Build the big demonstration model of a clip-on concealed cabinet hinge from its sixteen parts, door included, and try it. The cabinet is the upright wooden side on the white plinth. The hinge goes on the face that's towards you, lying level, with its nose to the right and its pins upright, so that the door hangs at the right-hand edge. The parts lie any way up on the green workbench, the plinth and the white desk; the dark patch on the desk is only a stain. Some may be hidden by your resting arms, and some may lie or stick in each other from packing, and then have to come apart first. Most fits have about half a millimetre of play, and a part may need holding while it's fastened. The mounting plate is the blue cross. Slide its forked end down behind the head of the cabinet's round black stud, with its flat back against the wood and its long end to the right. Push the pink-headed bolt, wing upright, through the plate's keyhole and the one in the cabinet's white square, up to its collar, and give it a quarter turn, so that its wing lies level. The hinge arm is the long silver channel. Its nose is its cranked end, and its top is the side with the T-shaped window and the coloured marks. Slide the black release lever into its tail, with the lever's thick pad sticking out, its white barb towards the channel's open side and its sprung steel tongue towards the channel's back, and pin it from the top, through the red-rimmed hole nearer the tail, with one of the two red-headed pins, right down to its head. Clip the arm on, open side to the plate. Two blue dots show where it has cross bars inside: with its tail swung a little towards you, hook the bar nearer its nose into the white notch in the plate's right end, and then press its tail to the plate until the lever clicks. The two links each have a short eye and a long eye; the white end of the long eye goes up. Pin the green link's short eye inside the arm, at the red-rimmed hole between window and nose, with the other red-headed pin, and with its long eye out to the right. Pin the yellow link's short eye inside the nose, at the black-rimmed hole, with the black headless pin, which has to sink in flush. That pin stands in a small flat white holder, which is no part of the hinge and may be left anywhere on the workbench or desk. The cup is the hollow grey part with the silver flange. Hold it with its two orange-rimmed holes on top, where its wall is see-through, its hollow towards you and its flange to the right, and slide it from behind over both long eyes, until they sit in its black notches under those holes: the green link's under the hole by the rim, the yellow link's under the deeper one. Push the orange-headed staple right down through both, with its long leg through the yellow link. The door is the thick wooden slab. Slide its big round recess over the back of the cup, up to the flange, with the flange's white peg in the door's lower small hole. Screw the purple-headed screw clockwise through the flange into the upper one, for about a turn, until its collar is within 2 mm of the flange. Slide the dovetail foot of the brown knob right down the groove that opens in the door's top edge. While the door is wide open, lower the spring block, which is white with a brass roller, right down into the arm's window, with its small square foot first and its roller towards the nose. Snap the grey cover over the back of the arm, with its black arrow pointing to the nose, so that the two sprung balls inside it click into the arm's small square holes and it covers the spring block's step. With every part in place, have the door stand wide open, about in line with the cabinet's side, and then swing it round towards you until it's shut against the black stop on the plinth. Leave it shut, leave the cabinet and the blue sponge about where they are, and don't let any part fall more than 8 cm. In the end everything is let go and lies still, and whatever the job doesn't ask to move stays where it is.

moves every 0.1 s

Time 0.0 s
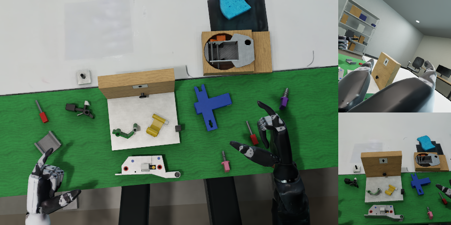C583 R542753274410474534542455579092e575795180 L445763250583453531456479587093e434793149

L514494500502504503460
L529489499504508506460
L537485499505510508481
L525490500503507505500e508505511
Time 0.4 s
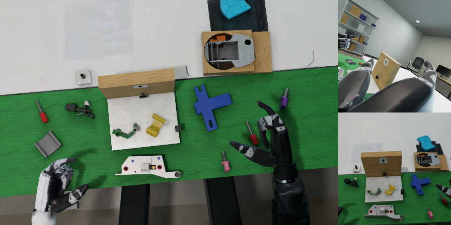C583 R542753274410474534542455579092e575795180 L453760249588459522465472589053e434794151

L525491499503508505500e509505512
L530489499504508507500
L535486498506509508500
L538486497506510509500
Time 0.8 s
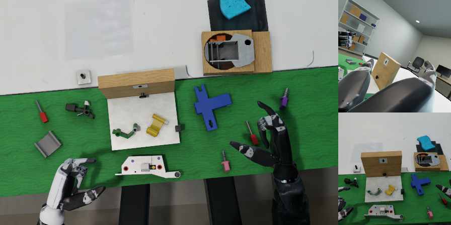C583 R542753274410474534542455579092e575795180 L464756249594467511476463590053e436795155

L539488497505511510500
L535488496504510509500
L535489496504509510500
L537491495505509512500
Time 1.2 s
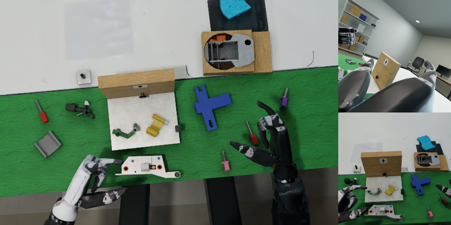C583 R542753274410474534542455579092e575795180 L477752248598480499492457590053e434796162

L533491494504509510500
L533492494504509511500
L536494494505508514500
L529494494504507511500
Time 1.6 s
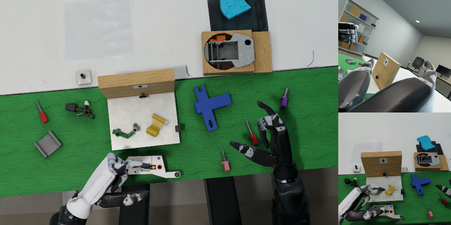C583 R542753274410474534542455579092e575795180 L490750246599497489508452587053e433796170

L530493493505507512500
L535496494505507516500
L526495494504507511500
L525495494505506511500
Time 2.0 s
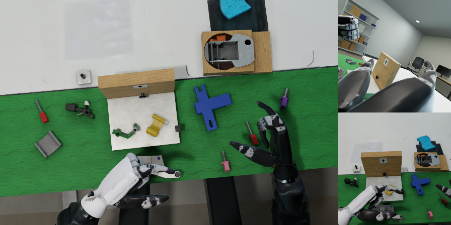C583 R542753274410474534542455579092e575795180 L500749244597514482522450584053e432795181

L528501496505505516500
L533500493506506518500
L532499494507506518500e516495542
L528502496508505518500e538501534
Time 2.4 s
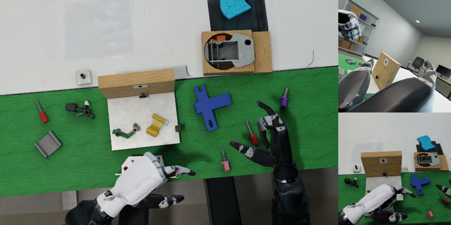C583 R542753274410474534542455579092e575795180 L510752243589541480539453579053e434793193

L527501498508504517500
L524501500509502515500
L522503501510502515500e528495526
L520509501509502517500e525495521
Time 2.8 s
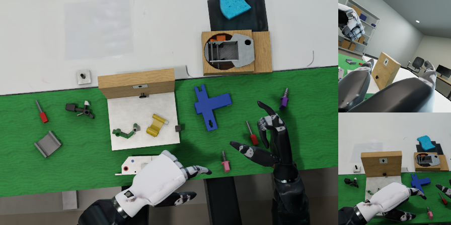C583 R542753274410474534542455579092e575795180 L517755245576564486551455573053e446792203

L519510502509501516500
L516512504510501516500
L514514505511502517500
L511517507511501517500e519498506
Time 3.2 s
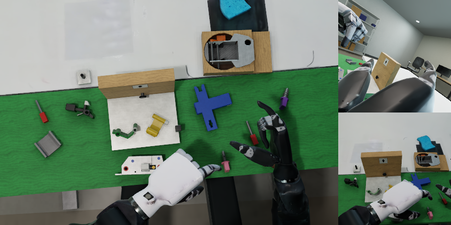C583 R542753274410474534542455579092e575795180 L522760248559580498561457567053e451790209

L510519508511501517500e520501501
L510519508510500515500
L509521508510500516500
L507522509511501516500
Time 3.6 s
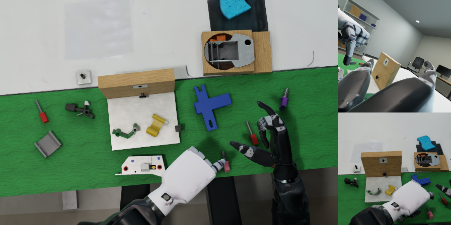C583 R542753274410474534542455579092e575795180 L525767252540591513569460561053e455790209

L506521510512502516500
L504521511512501516500
L502521511512501516500
L503520511513502515500
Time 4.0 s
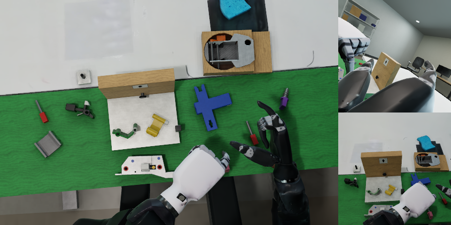C583 R542753274410474534542455579092e575795180 L526773256523593527576465555053e454789211

L502520512513503515500
L501521512513503516500
L501520512513502516500
L502519511513503515500
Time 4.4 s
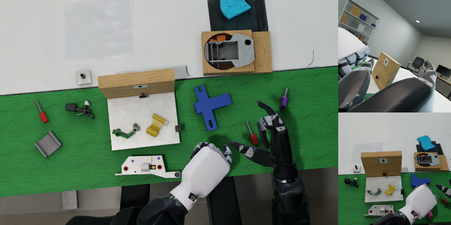C583 R542753274410474534542455579092e575795180 L526780262504588547584472546053e451788213

L502519511513504515500
L501518512513504515500e488491514
L501517512513504515500e489489516
L502514513515504515500
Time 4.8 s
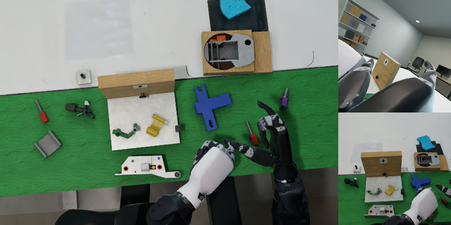C583 R542753274410474534542455579092e575795180 L527786266490577563591481537053e448786216

L502513513514504514500
L502510507508503509500
L502508507507503508500e496490513
L503506509509503508500e496489515
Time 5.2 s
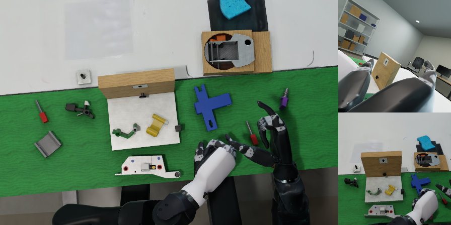C583 R542753274410474534542455579092e575795180 L528789269484566573594488531053e447783219

L502506510509503509500
L501504506506502506500
L502503505505501505500
L503503505506502505500
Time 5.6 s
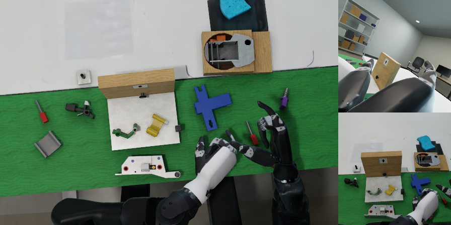C583 R542753274410474534542455579092e575795180 L529790272481558580596493528053e447781223

L503504507507503506500
L504504506507503507500e501491511
L502504505505501505500e501492510
L501501503503500502500
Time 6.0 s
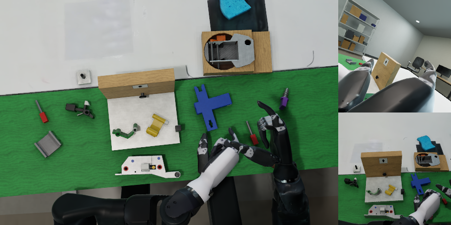C583 R542753274410474534542455579092e575795180 L530791274480550584597497524053e447779225

hold
hold
hold
L497505503
L495508505
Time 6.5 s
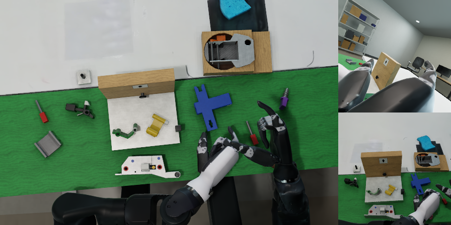C583 R542753274410474534542455579092e575795180 L530792275480549585597497525053e447779226

L495510507
L496510507
L497509505
L498506503
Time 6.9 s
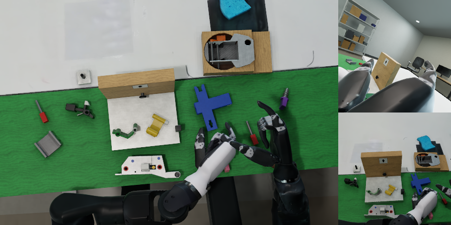C583 R542753274410474534542455579092e575795180 L529794277479549585597497525053e446778225

L499506502
L499506503
L499508504
L498508504
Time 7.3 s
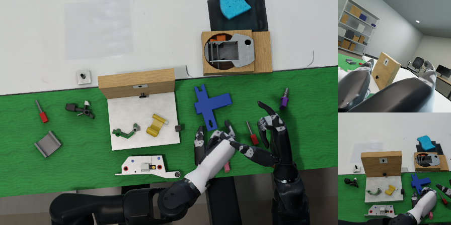C583 R542753274410474534542455579092e575795180 L528796279479549585597497525053e446779225

L499505502
L499503500
L500502499
hold
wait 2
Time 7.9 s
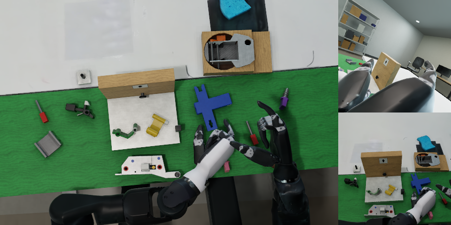C583 R542753274410474534542455579092e575795180 L528797279479549585597497525053e446779225

L500504499
L500506499
L500508499
L500508499
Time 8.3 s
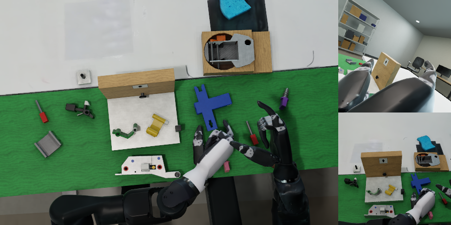C583 R542753274410474534542455579092e575795180 L528799279479549585597498525053e445779224

L500508500
L500507500
L500507500
L500507499
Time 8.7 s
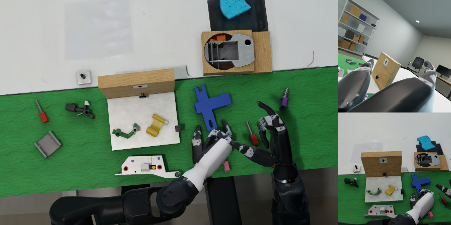C583 R542753274410474534542455579092e575795180 L527801280479549585597497525053e445780224

L501505499
L501505498
L500500500500500500500
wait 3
L501497499
L501494498499500501500
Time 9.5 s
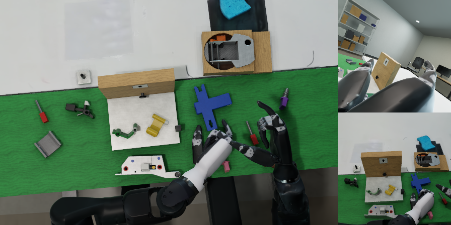C583 R542753274410474534542455579092e575795180 L528801280479548585597497525052e445780223

L501491498
L502489499499501500500
L502492500
L500494501
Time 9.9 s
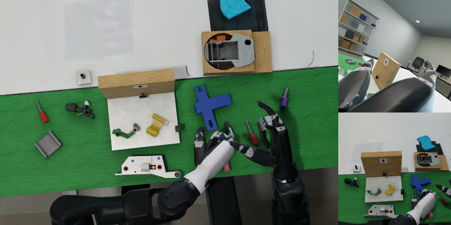C583 R542753274410474534542455579092e575795180 L529799278480550585597498524052e446779224

L499497501
L499498501
L499498501
L499498501
L499498501
L499498501
L499498501
hold
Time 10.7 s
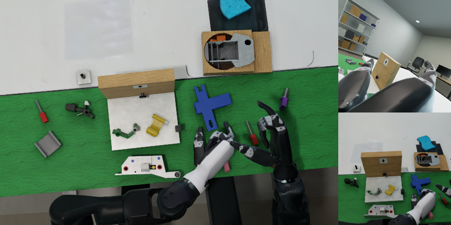C583 R542753274410474534542455579092e575795180 L528799278480550584597498524052e445779225

hold
L500500501500500500460
L500500501500500500460
L500500500500500500475
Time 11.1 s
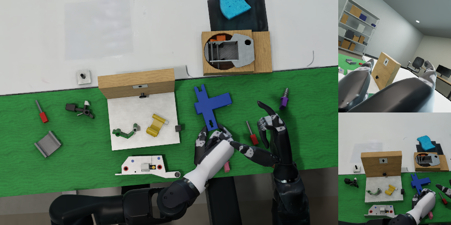C583 R542753274410474534542455579092e575795180 L528799278480550584597498524025e445779225

L500500500500500500480
L500500500500500500480
L500500500500500500480
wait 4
L501490499
L501480499
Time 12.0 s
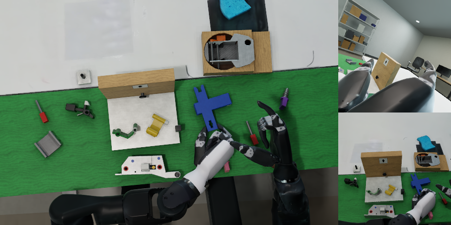C583 R542753274410474534542455579092e575795180 L528798278479550584597499524025e445779225

L502474499499500498490
L502473500498500496490
L502480499494500491490
L502486497490500487490
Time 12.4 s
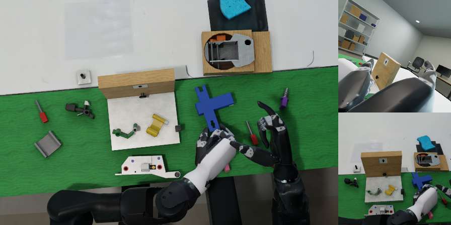C583 R542753274410474534542455579092e575795180 L529790277483558580597494525025e445777227

L500489497489500486490
L499488497489500485490
L497487497490499484490
L495486497491499484490
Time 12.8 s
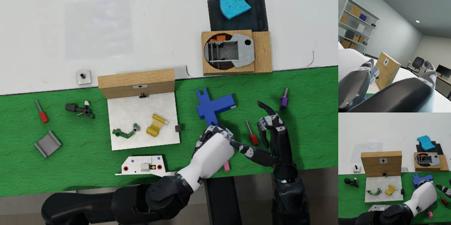C583 R542753274410474534542455579092e575795180 L529786276494571571595481527025e442777226

L493485497491499483490
L491484498492499483490
L488482499493499483490
L486481499494499482490
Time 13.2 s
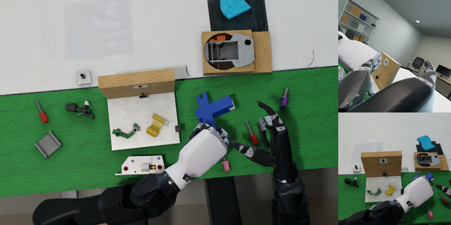C583 R542753274410474534542455579092e575795180 L526780275513579560587462530025e437779222

L482479499495498482490
L479479499495497482490
L485487499498498489490e491509483
L492496500500499496490e498507489
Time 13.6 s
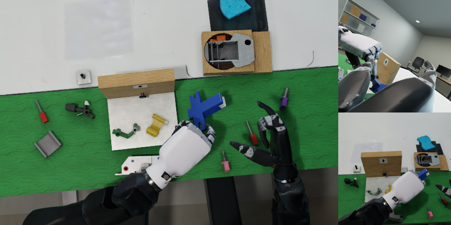C583 R542753274410474534542455579092e575795180 L519774275526578557579449535025e431781217

hold
L501499499
L502498500
L502498500
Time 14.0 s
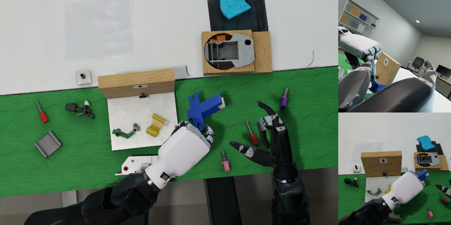C583 R542753274410474534542455579092e576795181 L519774274526578556578449535025e431781216

hold
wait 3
R496500501499492500500
R491500502498484499500
R492500504497480497500
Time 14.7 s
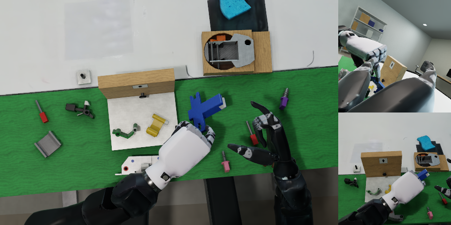C583 R539753273406473521531458585092e579794184 L519774274527578557578448534025e432782216

R495498506497480497500
R498497507496481496500e523489530
R499496508495481496500e521488531
R501493509493481497500
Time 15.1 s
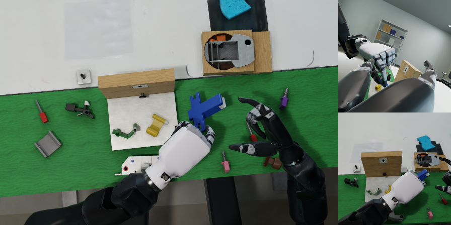C583 R538753275403475496505464593092e588790194 L519773274527578557578448534025e432782216

R503492510492482497500
R506491513490484496460
R508491515489485495460
R508492518487487494481
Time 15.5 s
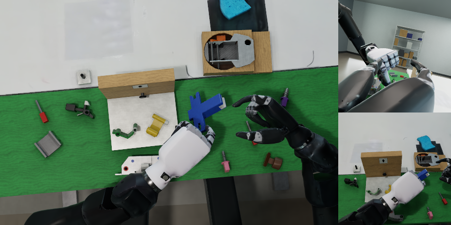C583 R539752278406476478482481597052e596783204 L519773274527578557578448534025e432782216

R509493521485490494500
R507497521484494493500
R506500521483496492500e527470523
R503506519483498491500e528470519
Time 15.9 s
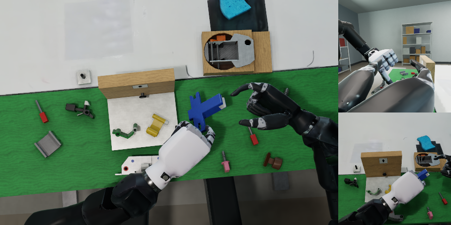C583 R539752284407476474472503596051e603776213 L519773274527578557578448534025e432782216

R507511520484501488500
R507515518485504487500
R502522513485503487500
R505524510487504485500
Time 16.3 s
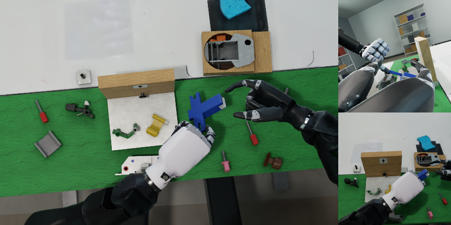C583 R537764289403486481477534591051e612764218 L519773274527578557578448534025e432782216

R508518509491504486500e524463512
R508512508494503489500
R506508506497502491500
R504507504498502493500
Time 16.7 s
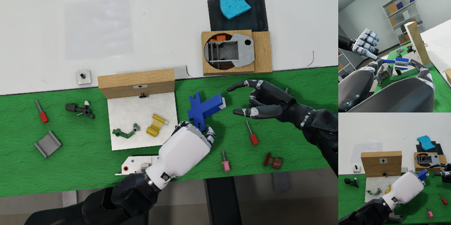C583 R539771291401498485486546588051e618755222 L519773274527578557578448534025e432782216

R502508501497501494500
R502507501497501496500
R502504501498501497500
R501504501498501497500e505483507
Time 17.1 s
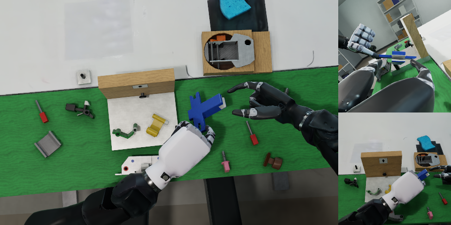C583 R539775291401502486489551585051e619752223 L519773274527578557578448534025e432782216

R500506500498500496500e505482508
R503500504500501496500
R503494507
R501498502
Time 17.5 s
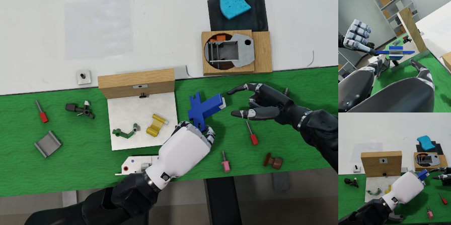C583 R539777291401506486492553585051e620748225 L519773274527578557578448534025e432782216

Re502491504
Re502491503
R502496503
R502493505
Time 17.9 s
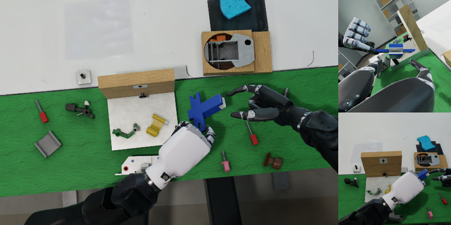C583 R539778290401507486492553584051e620746226 L519773274527578557578448534025e432782216

R501497502
hold
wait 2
R494499502500499501500
R488500503
